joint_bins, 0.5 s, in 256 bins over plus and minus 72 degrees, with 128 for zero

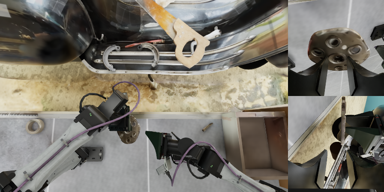R joints 58 25 19 -22 -22 -100, 104 -51 162, 11 89 -44, 8 44 90, 37. L joints -42 79 62 -59 19 -44, 133 53 147, -4 -39 -92, -1 -92 39, 35. Camera 146 -1 824, 19 -4 -98, -1 -100 4

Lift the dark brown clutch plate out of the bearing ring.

128 128 128 128 128 129 108 128 128 128 128 128 128 0
